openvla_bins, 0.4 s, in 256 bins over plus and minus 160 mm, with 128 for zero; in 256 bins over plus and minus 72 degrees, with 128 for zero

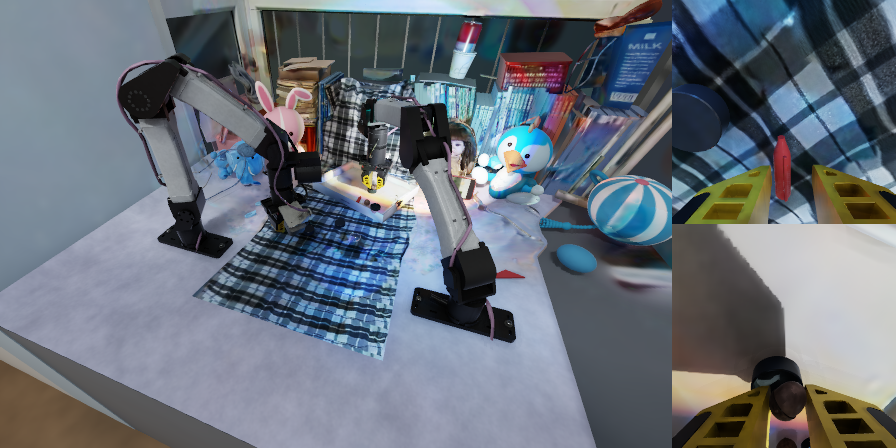R 124 -126 948, 2 80 59, 94 19 -28, 20. L -135 6 804, 0 77 64, -83 35 -43, 24. Camera 532, -1 -77 -63

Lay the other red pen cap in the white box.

128 128 128 128 128 128 22 128 127 127 128 128 128 64
